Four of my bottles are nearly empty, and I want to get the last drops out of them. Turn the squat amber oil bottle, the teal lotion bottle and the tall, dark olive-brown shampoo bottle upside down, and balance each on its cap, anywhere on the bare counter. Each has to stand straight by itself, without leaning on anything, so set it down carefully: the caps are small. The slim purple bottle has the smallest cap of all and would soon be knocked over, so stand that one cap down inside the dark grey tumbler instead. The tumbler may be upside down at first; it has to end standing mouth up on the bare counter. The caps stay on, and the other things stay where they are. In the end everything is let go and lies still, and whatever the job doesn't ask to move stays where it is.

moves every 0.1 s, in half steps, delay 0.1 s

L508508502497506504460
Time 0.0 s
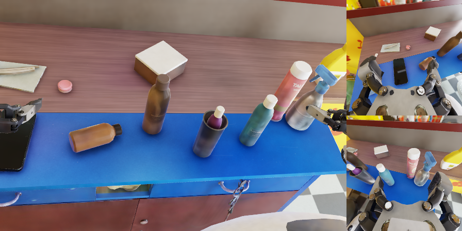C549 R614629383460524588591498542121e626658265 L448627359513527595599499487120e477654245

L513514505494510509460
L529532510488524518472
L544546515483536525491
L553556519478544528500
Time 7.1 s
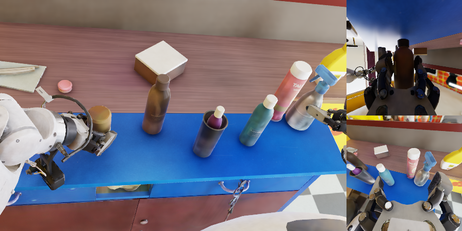C549 R614629383460524588591498542121e626658265 L492665367556565552431500573053e441637257

hold
L500504500
L500510500
L498514500
L498516498
L500516498
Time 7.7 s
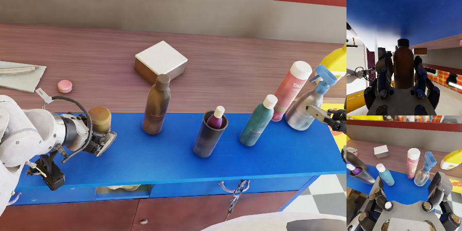C549 R614629383460524588591498542121e626658265 L492666367556564553432500573053e442637257

L502518498
L502518498
L500518498
L500516498
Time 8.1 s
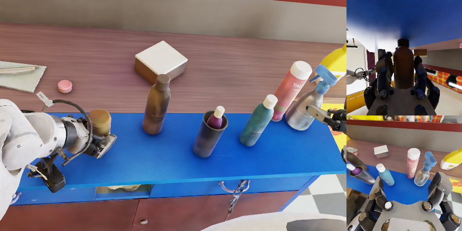C549 R614629383460524588591498542121e626658265 L492668367556564553432499573053e442638257

L498520498
L500500500500500500490
L500500500
hold
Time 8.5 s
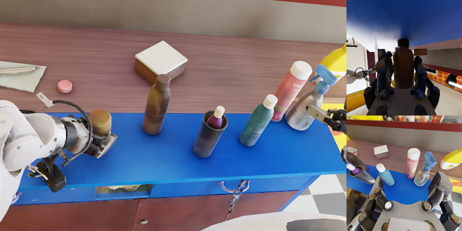C549 R614629383460524588591498542121e626658265 L493668368556563553432499573053e443638257

hold
hold
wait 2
L500502500500500500516
L500502500500500500516
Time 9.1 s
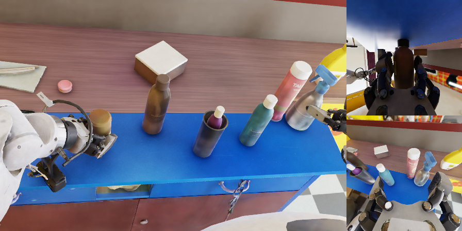C549 R614629383460524588591498542121e626658265 L493668368556564553432499573054e443638257

L500502500500500500513
hold
hold
hold
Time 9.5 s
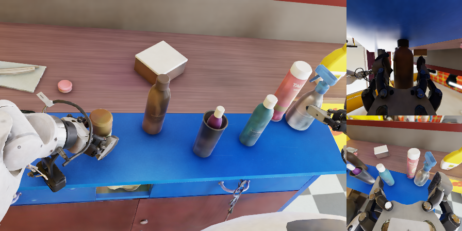C549 R614629383460524588591498542121e626658265 L492668368556564553432499573068e442638257

hold
L493492492500500500517
L486482487500500500517
L468460475502500500511
L457444462
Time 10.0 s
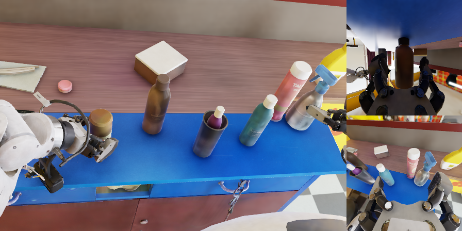C549 R614629383460524588591498542121e626658265 L491666366557563553432500573084e441636255

L460452467
L470464475
L484482487
L493494496
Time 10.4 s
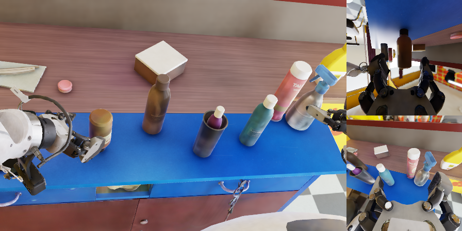C549 R614629383460524588591498542121e626658265 L485658360557563553432500573085e435632250

hold
hold
hold
R495510497502500500462
R487520495504500501462
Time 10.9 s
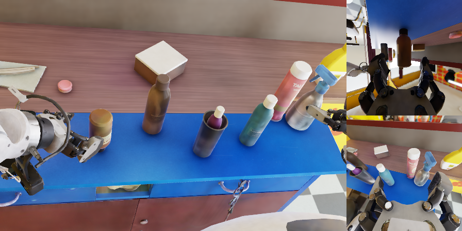C549 R614629383460524588591498542115e625658264 L484657360556563553432499573085e435631249

R468546489505498503474
R454564484509496506492
R453576480507496508500
R457574481507496508500
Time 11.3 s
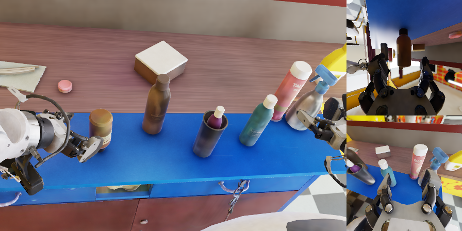C549 R608638381458517589590497543083e619659257 L484657360556563553432499573085e435631249

R468554485505498507500
R480538490
R491516496e504498489
R494506499e511498496
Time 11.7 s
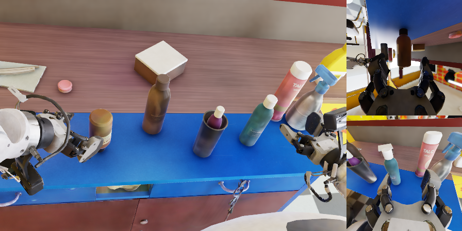C549 R603647379457512589590498543083e612658250 L484657360556563553432499573085e435631249

hold
hold
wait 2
R488518498504498503500
R477534495505496503500
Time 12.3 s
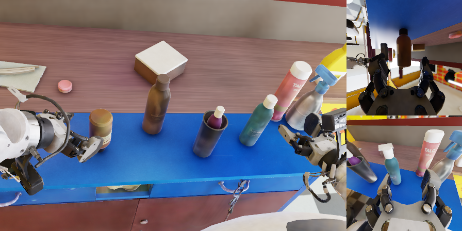C549 R602647379457511589590498544083e613658248 L484657360556563553432499573085e435631249

R457570489507496506500
R445586489511496508500
R442588506506496509500e496500497
R450572526505496507500e507506524
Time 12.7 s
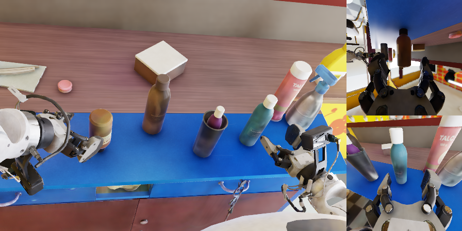C549 R595658378454503589589498546083e610657245 L484657360556563553432499573085e435631249

R456544544
R462524555
R472504545504500501488
R481502531504500501488
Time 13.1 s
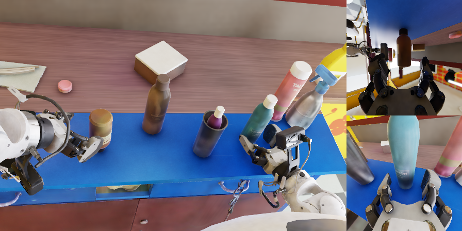C549 R586669385453501588588500547083e610659252 L484657360556563553432499573085e435631249

R491502514500500500460
R496498507500500500460
R497498504500500500471
R500498502500500500483
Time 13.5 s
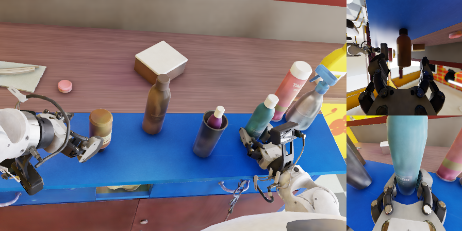C549 R584669389453500588588500547048e609659256 L484657360556563553432499573085e435631249

R500498502500500500483
R500498502500500500483
R500482498501500506490
R501468494502498511490
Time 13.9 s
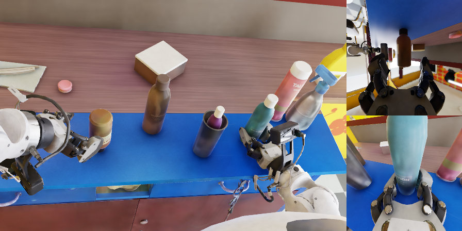C549 R584669389453500588588500547048e609659255 L484657360556563553432499573085e435631249

R509456475500496537490
R515458458498492561490
R518472451492488576490
R519484449489484583490
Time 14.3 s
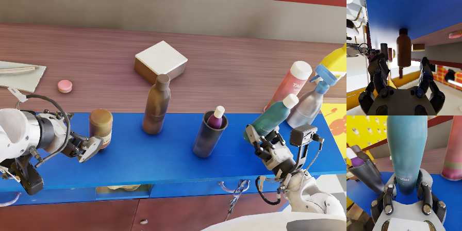C549 R584660383451484585580530552048e607659252 L484657360556563553432499573085e435631249

R515488456481480580490e544496474
R512488462476476575490e566494475
R499482467472468574490
R496478473466468575490
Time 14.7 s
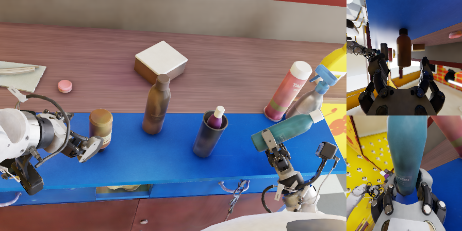C549 R588655375454467582546570554048e611658248 L484657360556563553432499573085e435631249

R493470482460468573490
R490464490456466573490
R488458500454468572490
R489454506451472569490
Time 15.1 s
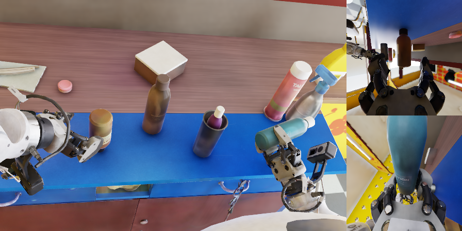C549 R588650373455466582486594532048e621656245 L484657360556563553432499573085e435631249

R488454516449476569490
R491452525446480571490
R493456535445486570490
R493458542445490568490e420514530
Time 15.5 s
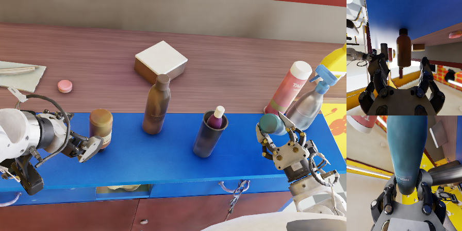C549 R586642378455480587432571482048e617656245 L484657360556563553432499573085e435631249

R494468548448494565490e401514545
R497472553450498563490
R498486547460500553490
R498494538471502541490
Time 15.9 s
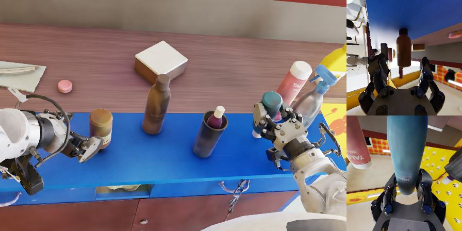C549 R584640387457496590411520458048e601658253 L484657360556563553432499573085e435631249

R501510525481502525490e496502522
R501512513491502512490e523506505
R499512504
R498506500
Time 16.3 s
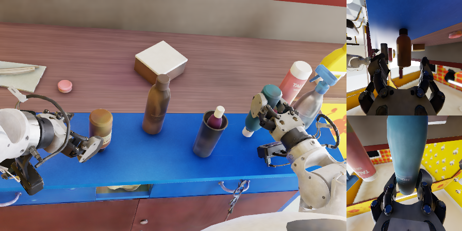C549 R584642392458501591409500458048e597659258 L484657360556563553432499573085e435631249

hold
hold
R500504500
R500508500
R500512500
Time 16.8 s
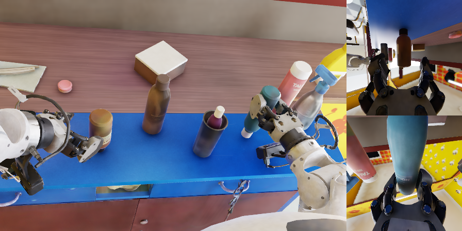C549 R584643392458501591409500458048e597659258 L484657360556563553432499573085e435631249

R500512500e524502495
R500514500e526502493
R498514498
R498512498
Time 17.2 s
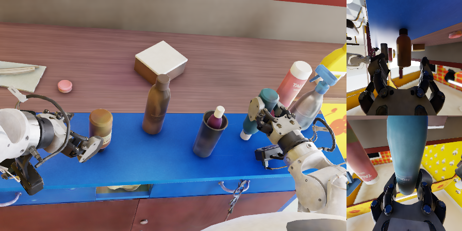C549 R584645392458501591409500458048e600659257 L484657360556563553432499573085e435631249

R500516498
R500500500500500500490
hold
hold
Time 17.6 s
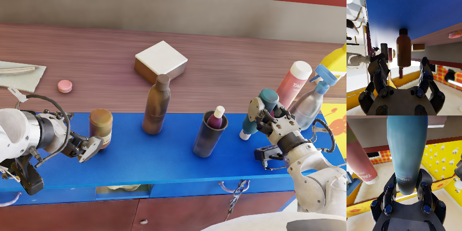C549 R584645392458499591409500458048e600659257 L484657360556563553432499573085e435631249

hold
hold
R500502500500500500516
R500502500500500500516
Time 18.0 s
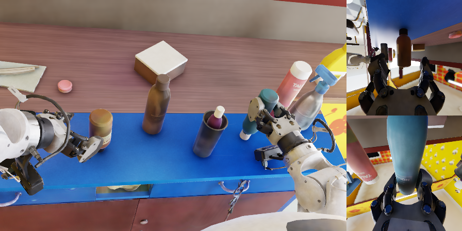C549 R584645392458500591409500458049e600659257 L484657360556563553432499573085e435631249

R500502500500500500512
hold
hold
hold
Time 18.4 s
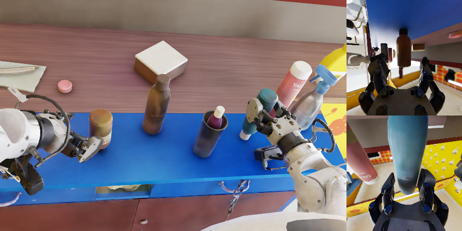C549 R584645392458500591409500458062e600659257 L484657360556563553432499573085e435631249

hold
R504498489500500500520
R510496480500500500520
R522494455500500500512
R532494437
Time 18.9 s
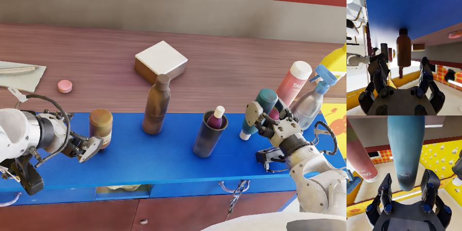C549 R585644389458499591409500458081e601659254 L484657360556563553432499573085e435631249

R530496443
R524498456
R513498478e516494475
R506500493e514498491
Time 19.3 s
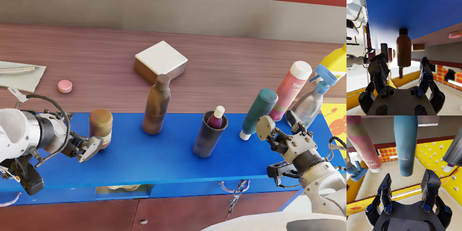C549 R590643379458500591409500458082e602657245 L484657360556563553432499573085e435631249

hold
hold
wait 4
L500494500509504506500
L502488502516506512500
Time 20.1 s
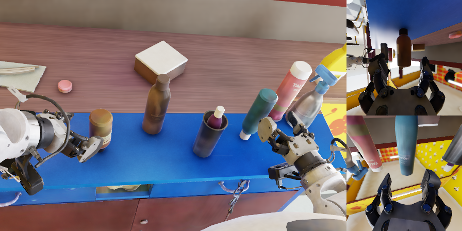C549 R590643378458500591409500458082e604657244 L484657360556563554432497573085e435631249

L509476504536514524500
L518468504554522536500
L533474499558524543500
L540482496557524549500e493490464
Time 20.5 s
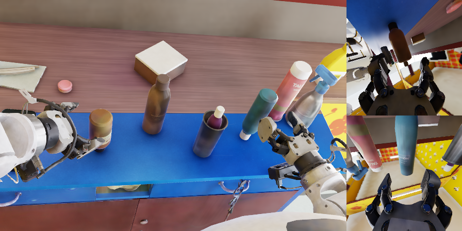C549 R590643378458500591409500458082e604657244 L484652362550558564442467575085e436633245

L555492489556524555500e484478470
L564506485557522561500
L579518482552522562500
L583526483552518566500
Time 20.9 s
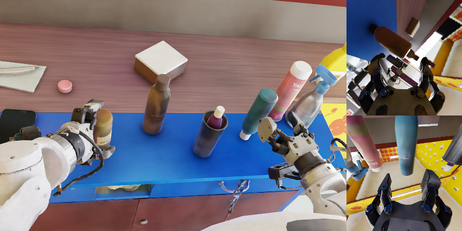C549 R590643378458500591409500458082e604657244 L494649362537542583484415550085e435631239

L584528491549516567500
L585530495545514569500
L572526507540508563500
L561526513533504558500e538538541
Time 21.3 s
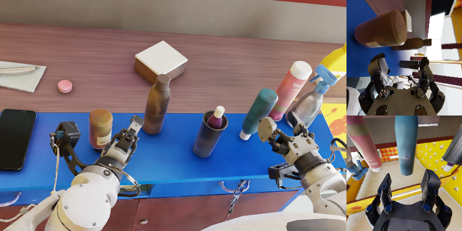C549 R590643378458500591409500458082e604657244 L508653362527526593536408515085e438634244

L538518512520502541500
L525514507510502522500
L509504506506500511500
L504504501
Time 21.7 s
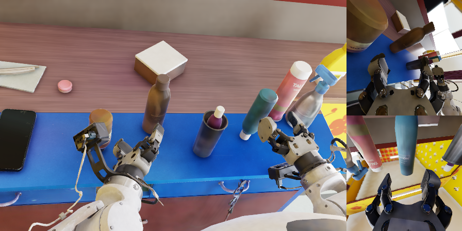C549 R590643378458500591409500458082e604657244 L515656364522519596559420502085e442638250

hold
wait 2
L509504506505500513500
L514506511513500525500
L521510525520498549500
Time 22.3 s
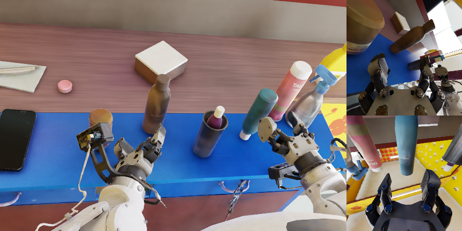C549 R590643378458500591409500458082e604657244 L516656365520517596565424500085e444639252

L525516536526494571500
L527516548527494577500
L523518558524492581500
L513514574519492567500e548506573
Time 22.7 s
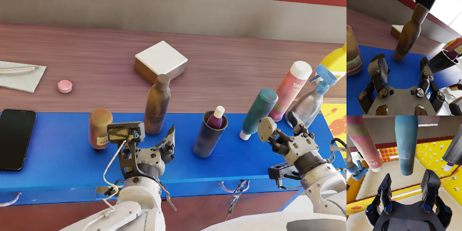C549 R590643378458500591409500458082e604657244 L520659373509506599594467494085e450641265

L513512584512492550500e554506564
L501514576506492528500
L503508564503498515500
L499506543501498506491
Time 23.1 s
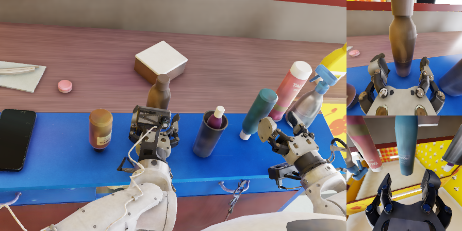C549 R590643378458500591409500458082e604657244 L522661388503500600600498497085e459642277

L501502527502500502491e522510501
L500502512500500500460e517514487
L495506505498498500460
L498502502500500500471
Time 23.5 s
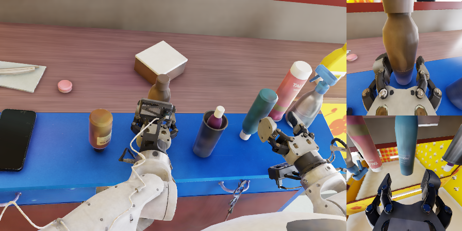C549 R590643378458500591409500458082e604657244 L522661392503499600600500497060e462643278

L500502502500500500481
L498502500498500500481
L498502500498498500481
hold
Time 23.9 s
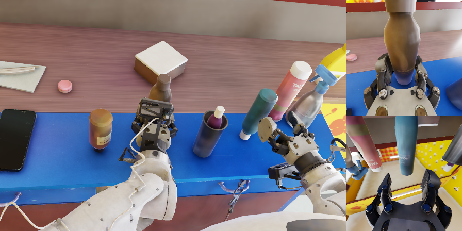C549 R590643378458500591409500458082e604657244 L522662393503500600600500497055e462643278

hold
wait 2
L500484498501500496490
L498470498500500492490
L491436484499500467490
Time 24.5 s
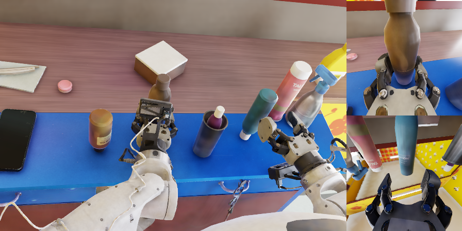C549 R590643378458500591409500458082e604657244 L522661392503501600600499497055e462643277

L485412472500498443490e497526438
L475406462499496424490e516540411
L465420454496494411490
L454426454499494408490
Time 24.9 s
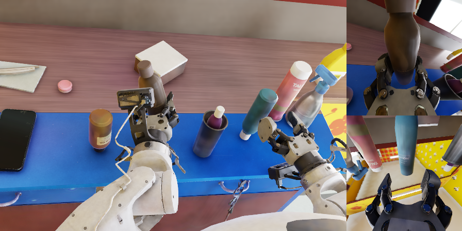C549 R590643378458500591409500458082e604657244 L519647386503503600590456499055e462648265

L448430454499494408490
L436442456498492410490
L429446457500490410490e569518404
L425460458500490410490e581512407
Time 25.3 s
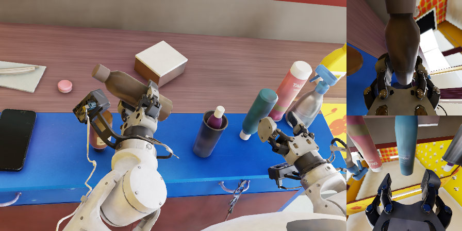C549 R590643378458500591409500458082e604657244 L509635377502505600542409503055e470652247

L421472457499492408490
L419486457501492408490
L419490459502490411490
L419506459500490410490
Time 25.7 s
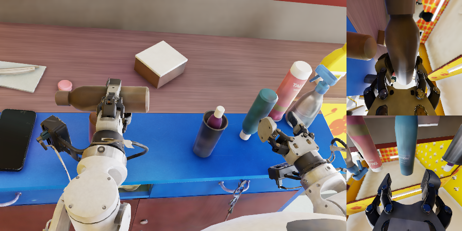C549 R590643378458500591409500458082e604657244 L495632369502505600474404505055e486653231

L421512459502490411490e592480460
L420522461502492413490e581480474
L422526463504494411490
L425534466503494417490
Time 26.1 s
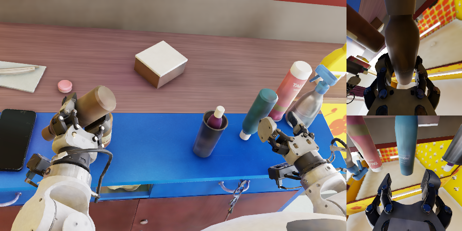C549 R590643378458500591409500458082e604657244 L481635361501503600419442502055e502650223

L429542469502494423490e522492494
L442542476502496439490e492498488
L457544481501498455490
L478536489499500473490
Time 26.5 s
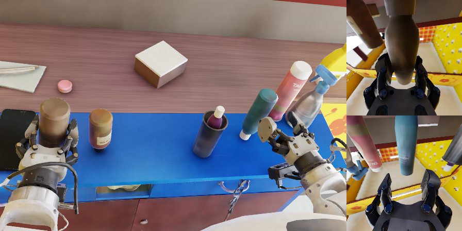C549 R590643378458500591409500458082e604657244 L469643356500500600400491500055e507648222

L487526495500500490490e467502481
L496508499e465502480
L504502499
L504494501
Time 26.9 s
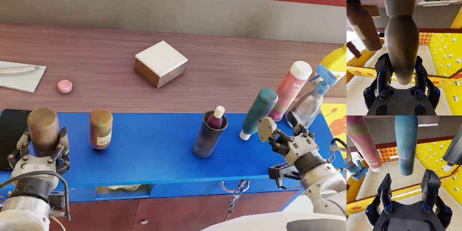C549 R590643378458500591409500458082e604657244 L466649354499501600400500499055e503648220

L502494502
L502494502
L502492502
L502494500
L502496500
hold
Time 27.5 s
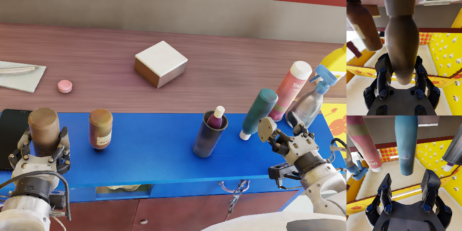C549 R590643378458500591409500458082e604657244 L467648354499500600400500499055e503648220

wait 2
L500504500
L500508500
L500514500
L500516500e472500486
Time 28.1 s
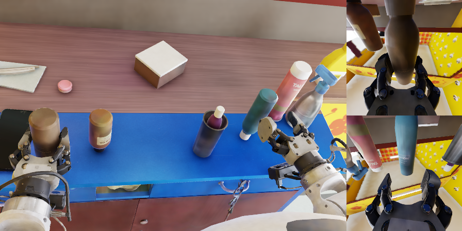C549 R590643378458500591409500458082e604657244 L467649354500500600400499500055e503648220

L500516500e467500483
L504518499
L502518500
L500520500
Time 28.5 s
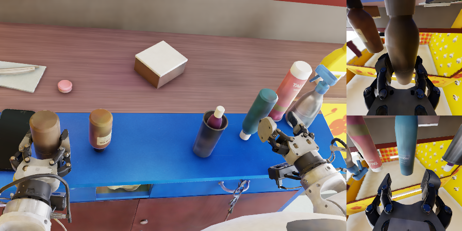C549 R590643378458500591409500458082e604657244 L467650355500499600400499500055e499648218

L500500500500500500490
hold
hold
hold
